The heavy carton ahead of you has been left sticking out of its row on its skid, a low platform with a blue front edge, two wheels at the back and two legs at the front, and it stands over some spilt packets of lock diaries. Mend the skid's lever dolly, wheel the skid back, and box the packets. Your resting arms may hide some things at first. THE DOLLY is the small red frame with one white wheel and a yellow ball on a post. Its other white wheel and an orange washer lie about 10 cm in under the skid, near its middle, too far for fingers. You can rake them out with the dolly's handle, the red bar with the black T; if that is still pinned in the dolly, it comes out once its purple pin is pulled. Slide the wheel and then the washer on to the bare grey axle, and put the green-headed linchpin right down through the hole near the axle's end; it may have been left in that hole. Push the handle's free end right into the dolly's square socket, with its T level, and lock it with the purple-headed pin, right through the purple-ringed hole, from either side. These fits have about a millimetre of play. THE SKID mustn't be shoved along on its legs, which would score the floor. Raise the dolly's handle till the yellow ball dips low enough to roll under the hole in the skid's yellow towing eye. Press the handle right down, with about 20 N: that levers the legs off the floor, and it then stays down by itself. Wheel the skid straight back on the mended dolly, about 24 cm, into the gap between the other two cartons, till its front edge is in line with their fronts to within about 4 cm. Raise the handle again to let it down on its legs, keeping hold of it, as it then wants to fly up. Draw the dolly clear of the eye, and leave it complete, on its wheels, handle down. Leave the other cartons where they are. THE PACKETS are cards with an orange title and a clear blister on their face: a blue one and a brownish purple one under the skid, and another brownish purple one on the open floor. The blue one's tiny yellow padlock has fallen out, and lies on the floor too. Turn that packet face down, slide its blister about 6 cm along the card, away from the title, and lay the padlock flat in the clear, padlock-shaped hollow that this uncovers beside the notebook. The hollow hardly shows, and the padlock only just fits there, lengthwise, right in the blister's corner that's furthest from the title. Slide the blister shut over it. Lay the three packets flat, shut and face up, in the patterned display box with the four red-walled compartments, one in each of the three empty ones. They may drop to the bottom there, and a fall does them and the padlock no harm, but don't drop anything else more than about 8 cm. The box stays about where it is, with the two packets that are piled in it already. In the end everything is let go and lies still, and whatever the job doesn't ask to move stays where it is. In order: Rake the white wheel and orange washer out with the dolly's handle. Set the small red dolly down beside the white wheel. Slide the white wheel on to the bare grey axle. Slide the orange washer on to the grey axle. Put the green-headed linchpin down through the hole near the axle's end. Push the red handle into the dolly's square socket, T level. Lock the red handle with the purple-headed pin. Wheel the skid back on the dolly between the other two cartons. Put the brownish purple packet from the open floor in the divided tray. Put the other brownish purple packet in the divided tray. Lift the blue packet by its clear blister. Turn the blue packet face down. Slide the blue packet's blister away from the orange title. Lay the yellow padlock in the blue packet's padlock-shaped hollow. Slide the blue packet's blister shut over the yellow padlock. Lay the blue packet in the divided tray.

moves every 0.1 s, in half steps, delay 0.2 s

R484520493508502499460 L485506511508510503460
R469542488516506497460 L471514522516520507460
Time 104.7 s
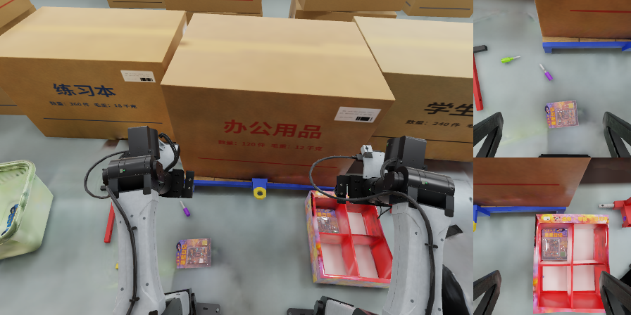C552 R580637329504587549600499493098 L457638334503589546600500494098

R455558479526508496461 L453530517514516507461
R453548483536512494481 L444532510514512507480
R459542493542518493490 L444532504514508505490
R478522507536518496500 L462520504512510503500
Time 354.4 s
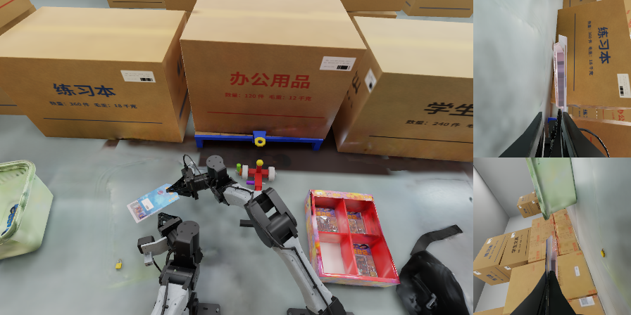C552 R439680354404500471508596474002 L440676328437525573495404528019

L512482501510502495500
L508484503508500495500
L506482506510502495500
L506482508508502495500
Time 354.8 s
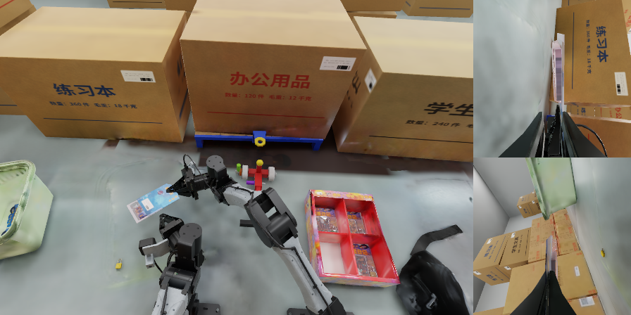C552 R439680354404500471508596474002 L441675327437524574495404527019

L508482507510502495500
L509484509508502495500
L506482508508502495500
L505484508508500497500
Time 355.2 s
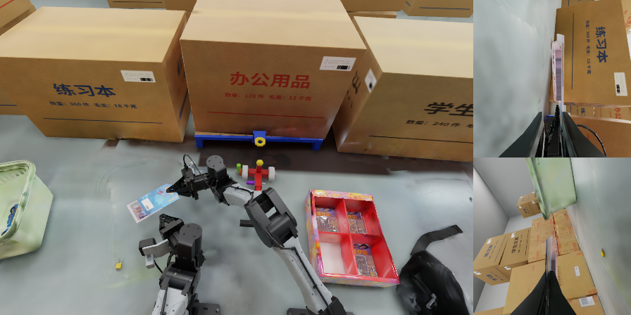C552 R439680354404500471508596474002 L442675327437524574495404527019

L504486506506500498500
L502490506
L500494502
hold
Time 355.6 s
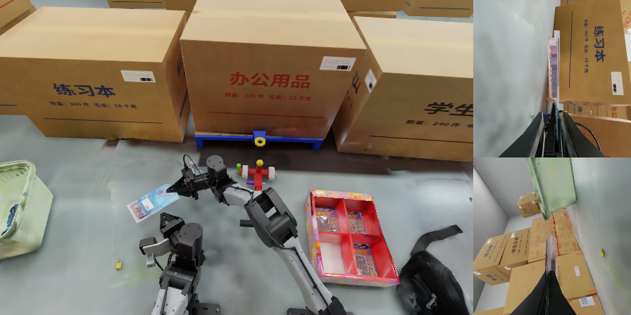C552 R439680354404500471508596474002 L442673327438523575493403524019

hold
hold
L503490510508498497500
L507478520518496495500
L519482539516502497500
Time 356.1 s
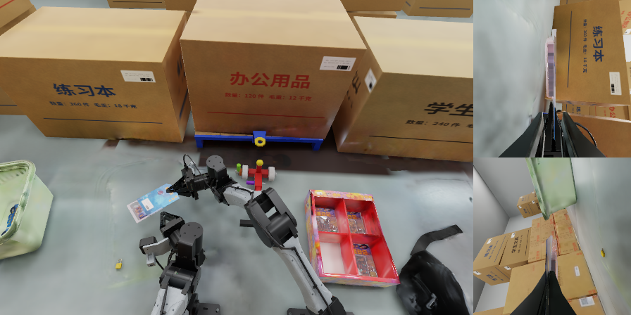C552 R439680354404500471508596474002 L442673328438523575493403523019

L527486552512508499500
L514492557508510501500
L498490556506512502500
L479498549504508502500
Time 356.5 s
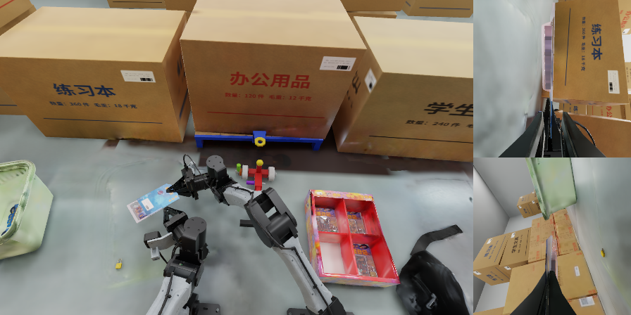C552 R439680354404500471508596474002 L445673333438521576493403521019

L469502544502504502500
L482508527498502502500
L493508512496502502500
L500498504
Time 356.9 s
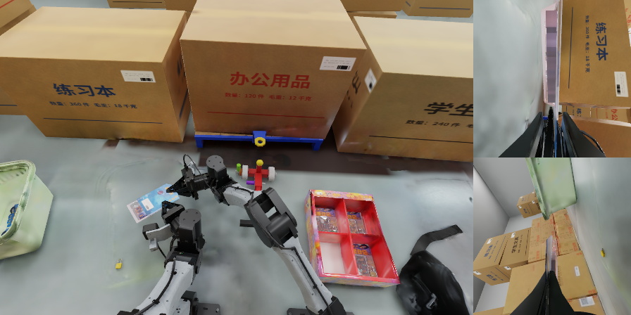C552 R439680354404500471508596474002 L440677340437523574493403524019

L502498504
L502500504498504500488
L502500504498504502488
L502500502498504502494
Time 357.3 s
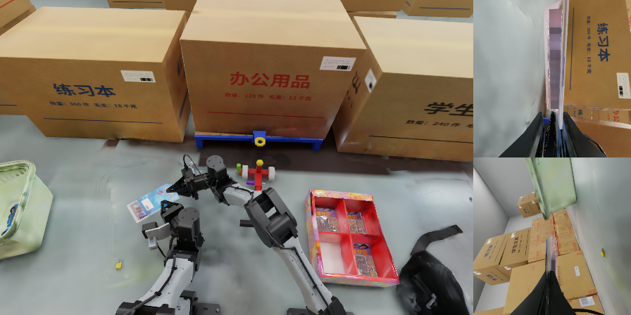C552 R439680354404500471508596474002 L440677340437523574493403524016

L502506500
L502504500
L502504500
L500508496494506500500
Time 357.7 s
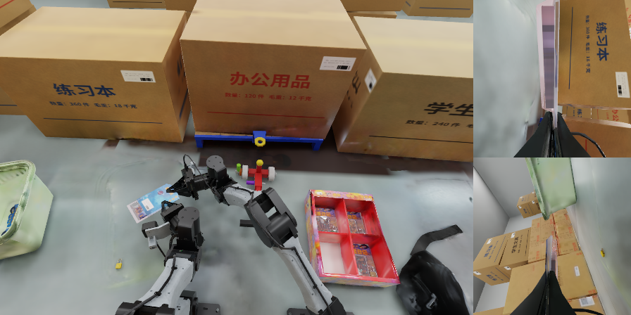C552 R439680354404500471508596474002 L440676340437522575493403524006

L497512492490510501500
L487512483492510501500
L478514475492508501500
L472514468494502500500
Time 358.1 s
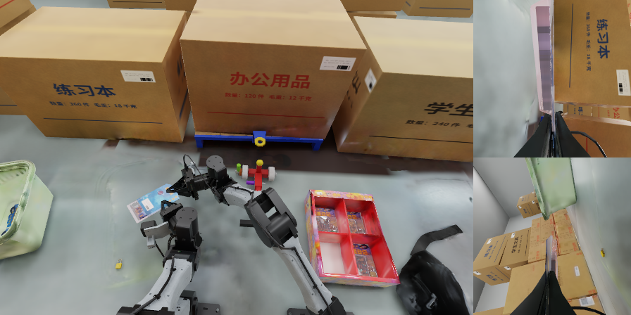C552 R439680354404500471508596474002 L439675340440523576494403524006

L466510464496498500500
R502500504 L470508470498494500500
R504500506 L477506477498490502500
R504500506 L487508487498492502500
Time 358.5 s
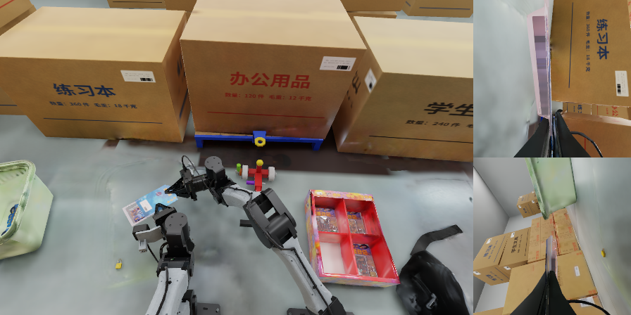C552 R438680353404500471508596474002 L435675337441523578494403524006

R504500506 L489508489498492502500
R504500506 L489508489498492502500
R504500506 L489508489498492502500
R502500504 L489508489498492502514
L489508489498492502514
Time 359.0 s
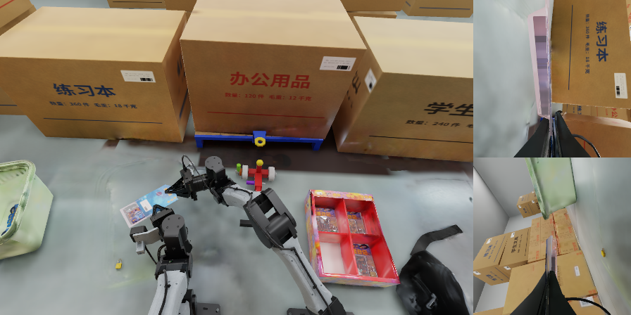C552 R439680353404500471508596474002 L434675336441523578494403524006

L489508489498492500508
R496500498 L491506491498494500500
R494500496 L498502496
R494502494 L504504500
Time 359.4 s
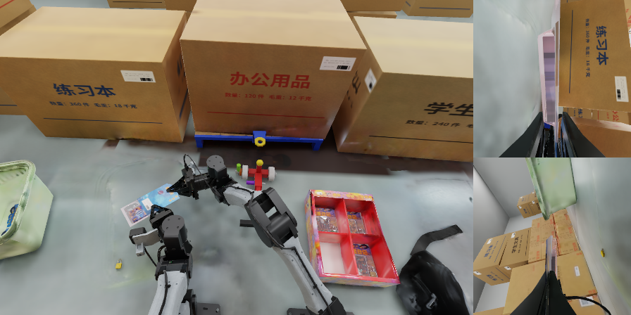C552 R440680354404500471508596475002 L432675335438523575494403524019

R494504494 L507512488494498498500
R494504494 L512520473490492497500
R496504496 L524512468492494497500
R498504498 L532504472496498498500
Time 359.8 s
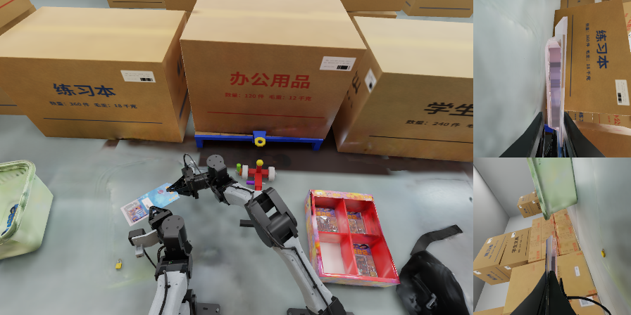C552 R440680354404500471508596475002 L432676333436523573494404526019

R498504498 L530502474
R498504498 L525502478498498498500
R498504498 L521504483
R498504500 L517502487498500498500
